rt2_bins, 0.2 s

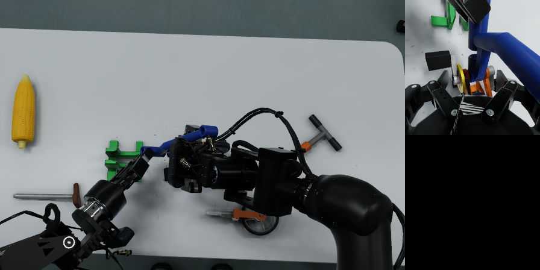R 424 27 40, 36 42 -83, 93 -8 36, 84. L 406 101 97, 78 -51 -36, -3 54 -84, 23. Camera 158 -27 1044, 30 0 -95, 1 -100 0

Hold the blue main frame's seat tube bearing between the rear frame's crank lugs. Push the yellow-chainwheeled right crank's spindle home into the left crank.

0 126 124 132 128 128 128 11 128 128 128 128 128 128 233
